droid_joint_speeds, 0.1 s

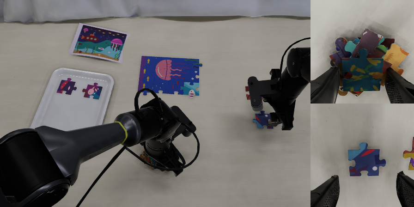R joints -20 111 -70 -2 53 -88, 354 -308 58, 0 -3 -100, 100 0 0, 63. L joints -54 119 -78 -1 54 1, 237 -4 33, 1 2 -100, -79 -61 -1, 56. Camera 4 -1 754, 47 0 -88, 1 -100 0

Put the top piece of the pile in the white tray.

[0.00, 0.00, 0.00, 0.00, 0.00, 0.00, 0.37, 0.00, 0.00, 0.00, 0.00, 0.00, 0.00, 0.44]
